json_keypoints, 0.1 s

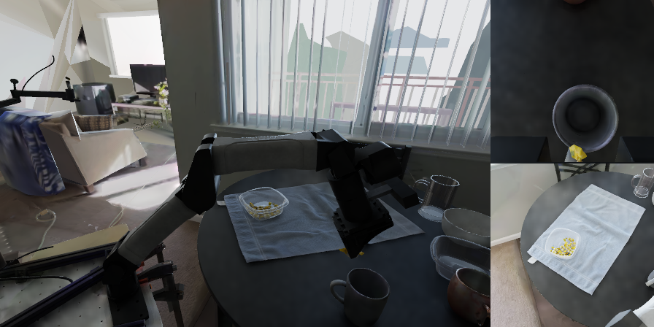R 435 -289 190, 38 -26 -89, -55 -83 0, 13. Camera 7 -527 587, 50 77 -40, 84 -54 0
{"arm": {"points": [388.8, -258.7, 296.5, 443.6, -275.8, 189.9, 425.5, -303.1, 190.0]}}

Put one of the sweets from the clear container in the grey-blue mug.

{"arm": {"points": [407.4, -276.7, 267.1, 465.1, -298.4, 163.2, 448.7, -322.4, 163.2]}}
